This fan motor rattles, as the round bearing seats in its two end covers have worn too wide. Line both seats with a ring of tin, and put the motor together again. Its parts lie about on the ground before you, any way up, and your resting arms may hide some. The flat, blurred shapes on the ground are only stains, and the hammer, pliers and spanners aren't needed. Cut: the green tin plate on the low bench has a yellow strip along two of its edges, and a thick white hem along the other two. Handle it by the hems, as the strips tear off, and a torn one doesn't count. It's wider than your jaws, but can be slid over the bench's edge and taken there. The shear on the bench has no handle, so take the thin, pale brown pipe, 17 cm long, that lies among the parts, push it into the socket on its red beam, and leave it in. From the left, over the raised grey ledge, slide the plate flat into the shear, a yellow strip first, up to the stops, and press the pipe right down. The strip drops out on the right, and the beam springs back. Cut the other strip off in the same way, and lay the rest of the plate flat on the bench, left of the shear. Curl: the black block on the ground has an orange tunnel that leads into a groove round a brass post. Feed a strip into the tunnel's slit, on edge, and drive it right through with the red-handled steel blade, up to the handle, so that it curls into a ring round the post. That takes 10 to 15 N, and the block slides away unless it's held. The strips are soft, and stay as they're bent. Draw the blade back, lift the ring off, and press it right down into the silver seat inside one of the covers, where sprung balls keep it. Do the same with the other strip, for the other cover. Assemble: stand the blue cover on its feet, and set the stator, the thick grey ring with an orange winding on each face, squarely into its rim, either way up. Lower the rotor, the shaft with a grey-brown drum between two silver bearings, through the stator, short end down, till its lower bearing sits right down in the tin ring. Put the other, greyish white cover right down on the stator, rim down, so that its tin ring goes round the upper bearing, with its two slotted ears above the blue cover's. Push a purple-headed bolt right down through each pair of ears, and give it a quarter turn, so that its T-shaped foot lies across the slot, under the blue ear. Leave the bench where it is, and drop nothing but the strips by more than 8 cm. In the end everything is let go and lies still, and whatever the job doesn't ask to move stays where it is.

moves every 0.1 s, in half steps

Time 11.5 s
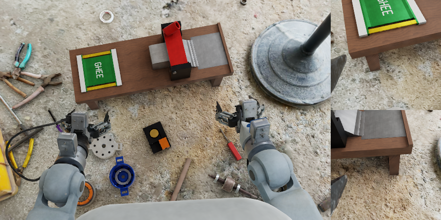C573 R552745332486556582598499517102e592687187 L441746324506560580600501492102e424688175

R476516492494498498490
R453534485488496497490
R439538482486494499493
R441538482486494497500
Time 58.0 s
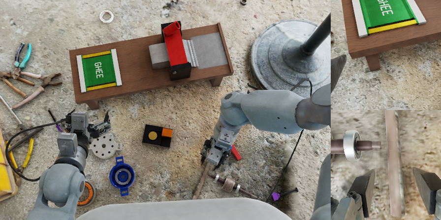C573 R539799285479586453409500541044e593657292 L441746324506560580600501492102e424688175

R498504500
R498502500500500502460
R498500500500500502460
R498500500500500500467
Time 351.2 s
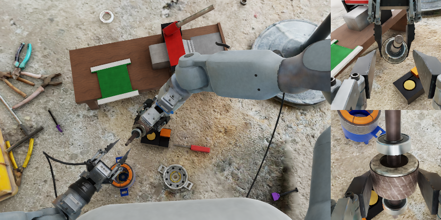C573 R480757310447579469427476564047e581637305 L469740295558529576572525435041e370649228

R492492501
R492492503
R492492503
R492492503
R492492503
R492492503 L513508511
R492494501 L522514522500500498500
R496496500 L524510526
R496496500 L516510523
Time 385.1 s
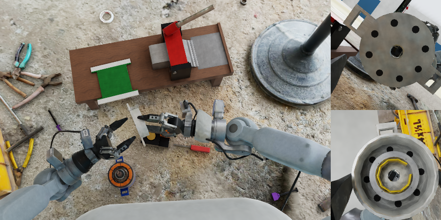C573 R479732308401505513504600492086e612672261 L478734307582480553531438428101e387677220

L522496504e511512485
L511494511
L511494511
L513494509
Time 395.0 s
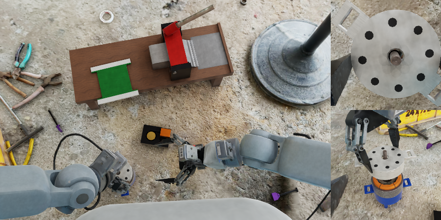C573 R491740280409540496495500600100e627656255 L462762276517597519576499435086e373643251

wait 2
L500502502
L500504502
L500508500
L500510498
L500508498e503494512
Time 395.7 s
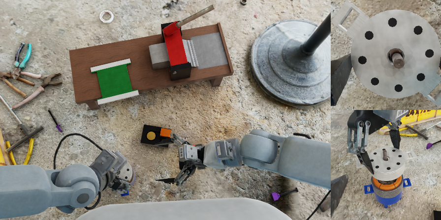C573 R491740280409540496495500600100e627656255 L462763277517596520576499435086e374643251

L500504498e503492512
L496504496
L496504496
L498504496
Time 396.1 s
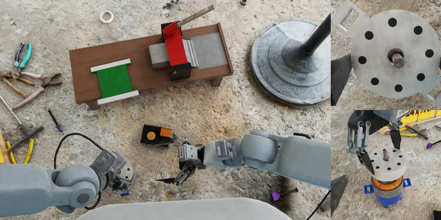C573 R491740280409540496495500600100e627656255 L462763277518596520576499435086e374642253

L498504496
L496504496
L496504496
L496500496
L496496496
L498496494
L502496494
L502502494e503492514
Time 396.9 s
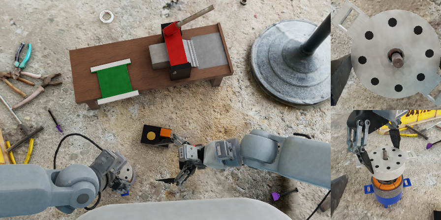C573 R491740280409540496495500600100e627656255 L462763276517597519576499436086e374642253

L502508496e507494517
L500506500
L496504500
L496504498
L496504498
L496504498
L496504498
L496504498
L496504498
L496500498
L496496498
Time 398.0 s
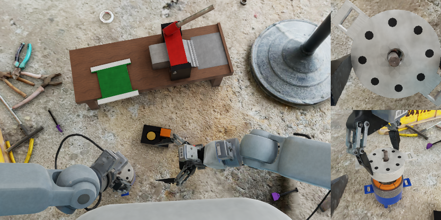C573 R491740280409540496495500600100e627656255 L462763276517597520576499435086e375641255

L496496500
L498496502
L498502500
L500506498e505494514
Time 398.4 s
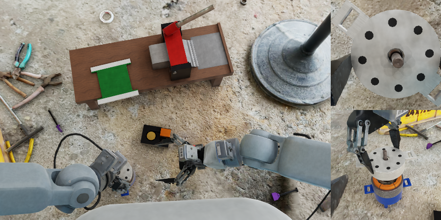C573 R491740280409540496495500600100e627656255 L462763276517597519576499435086e374641255

L500506500e505494514
L498504500
L496504498
L496504498
L496504498
L496504498
L496504498
L496504498
L496500498
L496496498
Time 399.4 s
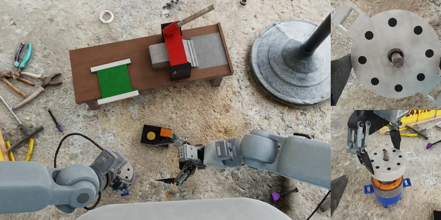C573 R491740280409540496495500600100e627656255 L462763277517597520576499435086e375640256

L498496496
L502496496
L502502496
L500508498
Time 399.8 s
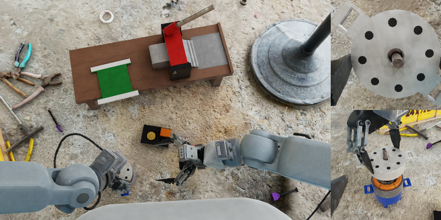C573 R491740280409540496495500600100e627656255 L462763276517597519576499435086e375640256

L500506498e503496510
L500504498e503494510
L496504496
L496504496
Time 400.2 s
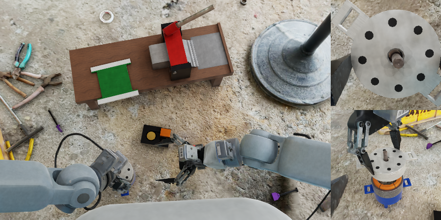C573 R491740280409540496495500600100e627656255 L462763277518596520576499435086e375639258

L496504496
L496504496
L496504496
L496504496
L496500496
L496496496
L498496494
L500496494
L500502494
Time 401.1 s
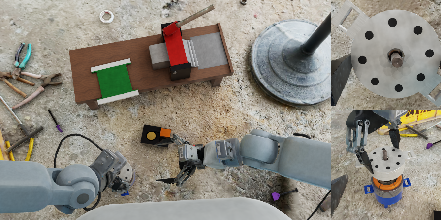C573 R491740280409540496495500600100e627656255 L462763276517597519576499435086e375639257

L500508496
L500506498
hold
hold
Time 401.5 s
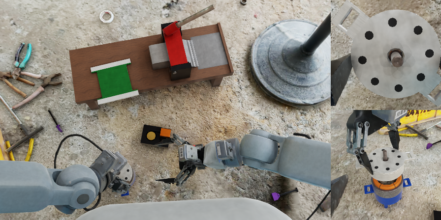C573 R491740280409540496495500600100e627656255 L462764276517597519576499435086e375640258

hold
L502504498
L500506498
L500504498
hold
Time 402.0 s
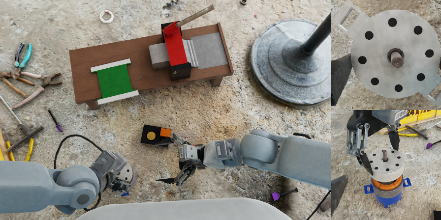C573 R491740280409540496495500600100e627656255 L461764276517597519576499435086e376640258

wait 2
L502514498
L502524500
L498524498
L498518500
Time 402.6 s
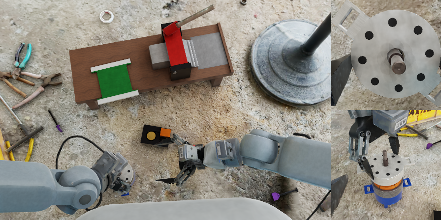C573 R491740280409540496495500600100e627656255 L462768276517597519576499435086e377642259

L500516498
L500514498
L500514498
L500512500
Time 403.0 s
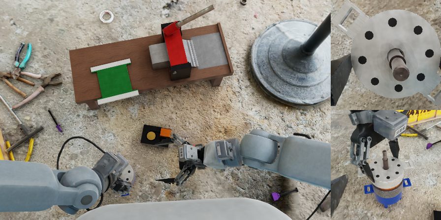C573 R491740280409540496495500600100e627656255 L462771276517597519576499435086e378643260

L500512500
L500506498
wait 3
L500504498
L500508500
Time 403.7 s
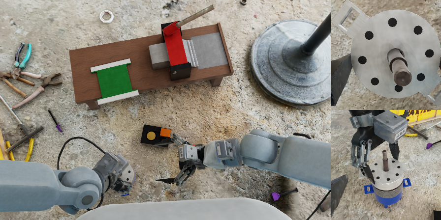C573 R491740280409540496495500600100e627656255 L462772276517597520576499435086e378644260

L500510498
L500510498
L500506498
hold
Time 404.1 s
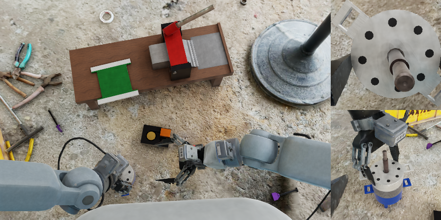C573 R491740280409540496495500600100e627656255 L462774276517597520576499435086e379645260

hold
hold
L500502500
L500504500
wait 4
L500502498500502500517
L500500498500502500517
L500500500500500500514
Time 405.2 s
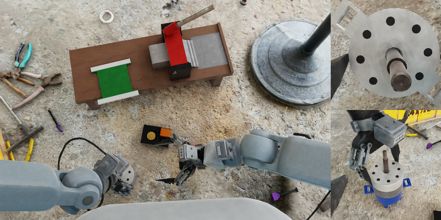C573 R491740280409540496495500600100e627656255 L462774275518597519576499435098e379644260

L498498502500500500505
L498452502
L498408504
L501392510502498498500
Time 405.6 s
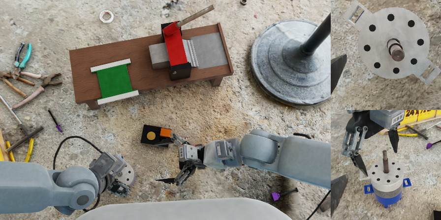C573 R491740280409540496495500600100e627656255 L460764274517597518576499435101e375639256

L501392518504496498500
L475414538516486497500
L454436555524476496500
L440460550522472500500
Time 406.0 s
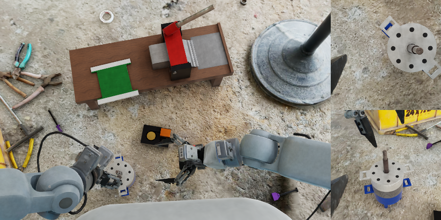C573 R491740280409540496495500600100e627656255 L453749281515594530583504445101e368630245

L444472548520476499500
L457482535514482499500
L453490535514482499500
L445492544518478499500
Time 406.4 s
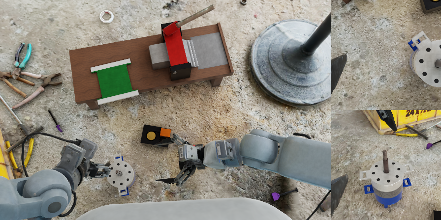C573 R491740280409540496495500600100e627656255 L444745289511589543591509458101e365627237

L445498536514480501500
L445500536514482501460
L439500546518478501460
L443500540516480501460
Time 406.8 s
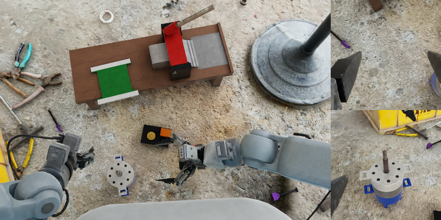C573 R491740280409540496495500600100e627656255 L434745296505584554596512473067e364626233

L445500538514482501463e497504482
L439498546518478501475e497506484
L443496544516480501487
L445502542516480501500
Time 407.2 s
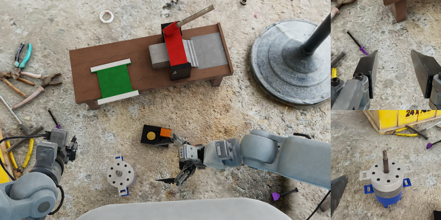C573 R491740280409540496495500600100e627656255 L423745303497578563598514488037e364627231

L438502550520476499500
L451504537516482501500
L455520535516480501500
L455536539520474499500
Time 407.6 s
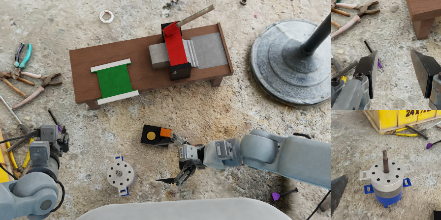C573 R491740280409540496495500600100e627656255 L414749310487569571599513505037e366632235

L464528525514482501500
L473538518512484501500
L474550524518478499500
L478550520514482501500
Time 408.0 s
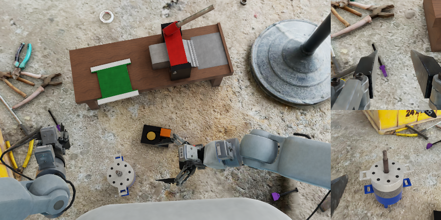C573 R491740280409540496495500600100e627656255 L410758313478562575597511520037e371643243

L475552518514482503500e528570504
L470556522518478501500e534584494
L473556514514480499500
L471554516516480501500
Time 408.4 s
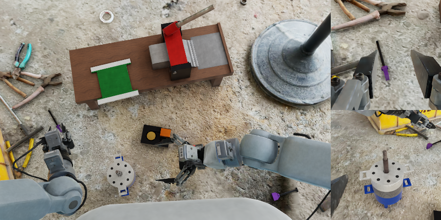C573 R491740280409540496495500600100e627656255 L406769316468554578594508533037e377658244

L470554520518478501500e543580483
L477550516514480501500e542576469
L473528508508486501500
L479520511508490501500
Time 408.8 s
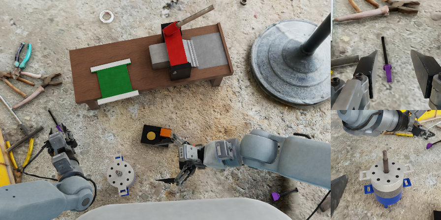C573 R491740280409540496495500600100e627656255 L403778318460548578590505543037e385670241

L481522513510488501500
L487524511508488501500e529544466
L481518507506490500500
L481514507506492500500
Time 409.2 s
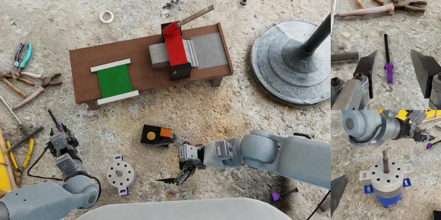C573 R491740280409540496495500600100e627656255 L402783319456544578588502548037e390677236

L485510509506492500500
L487510507504492500500
L485508507504492500500
L485508509506492500500e522526468
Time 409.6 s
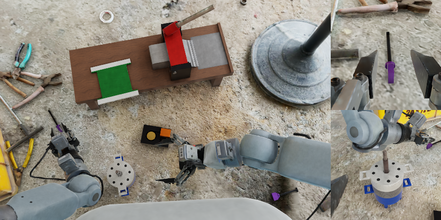C573 R491740280409540496495500600100e627656255 L401786320453542578586501551037e393681233

L487506507504494500500e519524463
L486504499
L486496501
L492494505
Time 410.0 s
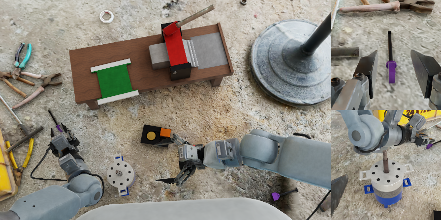C573 R491740280409540496495500600100e627656255 L401787320452541577585500553037e395684229

L494496506
L494496506
L494496506
L494496506
L494494506
L494496504
L496498502
L496498502
L496498502
L496498502
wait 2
L498512500
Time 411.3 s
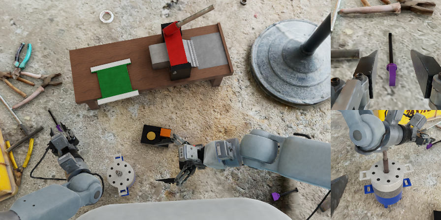C573 R491740280409540496495500600100e627656255 L400787320452541577585500553037e396684228

L498528500
L500522498e526522476
L498520496e527524466
L494524494
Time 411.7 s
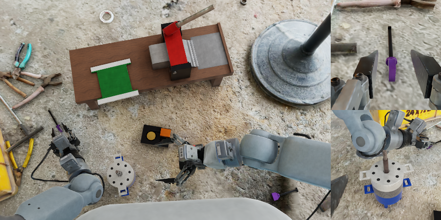C573 R491740280409540496495500600100e627656255 L400791321452541577585500553037e400688225

L496524496
L498514498e524518478
L498510498500498502500e526518472
L497516492
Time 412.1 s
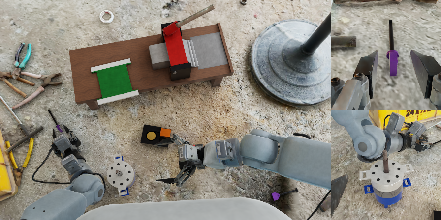C573 R491740280409540496495500600100e627656255 L400794320451541577585501553037e404691222

L498518496
L500516498
L500514500e528516478
L500506502e522514478
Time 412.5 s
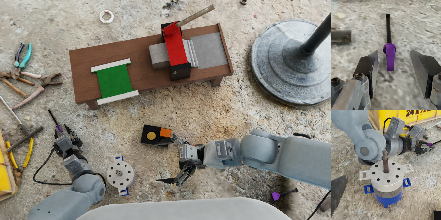C573 R491740280409540496495500600100e627656255 L400797321451540577585501553037e408693220

L493506491
L496502496500498500464
L500500500500498500464
L502500500500500498476
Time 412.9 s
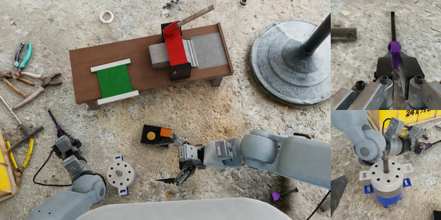C573 R491740280409540496495500600100e627656255 L399797320450540577584501554008e409693219

L504500500500500498494
L502500500500500500493
L502500500500500500493
L504500500
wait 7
R492498505502488496500 L504472498498498496493
R483496513504476494500 L504442496496496494493
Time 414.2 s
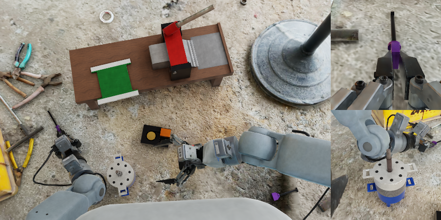C573 R490740280410542490489500599100e626657257 L399794319450542575583501555008e406692217

R480492523506478494500 L506434502499496492493
R480494527507476492500 L518434501497490482493e471478456
R476494524507468490500 L523432494492484473493e472476450
R482494523504480494500 L512452497495488482493
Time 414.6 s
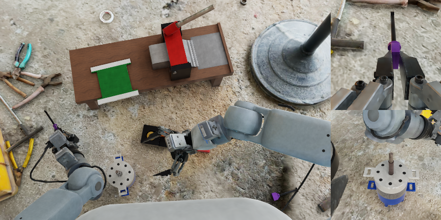C573 R485738283416547474470498595100e619658268 L402782318450552569579494562008e398687210

R484496525505482492500 L514448503497490482493
R481500519505472488500 L515442489490484473493
R480492523506480496500 L512450503497490482493
R484496523504480494500 L516446507497490482493e487488487
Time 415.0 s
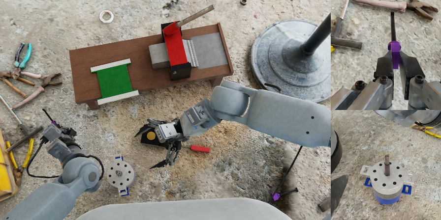C573 R482738286423552463455497589100e611658277 L404773316452563561571487569008e394682208

R483500519505470488500 L517444489490484475493
R478492522506482494500 L510446507497490484493
R484496525504482494500e455502535 L512446505497490482493
R482500521505470490500 L515442489490484473493
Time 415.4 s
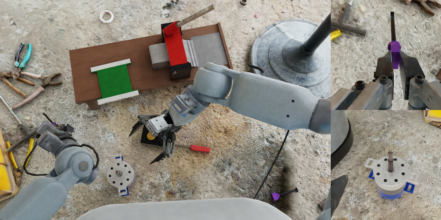C573 R479737289435557451439498579100e601658286 L407764314457574552561482577008e391680207

R476492524506482494500 L510446507497490484493
R482496525504482494500 L512446507497490484493
R482500521505470490500 L517442491490484475493
R478494520504482494500 L520426501492482471493e500500502
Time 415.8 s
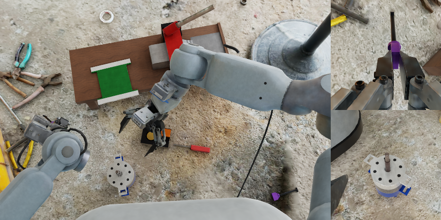C573 R474735292447562442426499567100e589657294 L411753312465584542550479584008e389678208

R493498514 L526434500492482471493e504506504
R506504504 L537452489492480471493
L545464485492482471493
L556478480492482471493
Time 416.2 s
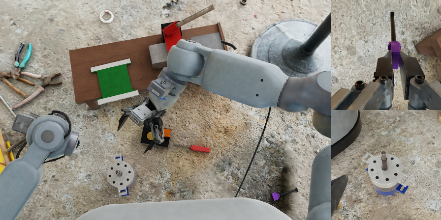C573 R474735294447562442426499567100e587656295 L420746308479593531533477592008e390680209

Re497488508 L558486478492480471493e499502514
Re497486510 L564494473490480471493e491494515
L560496470488482473493
L542502479493492483493
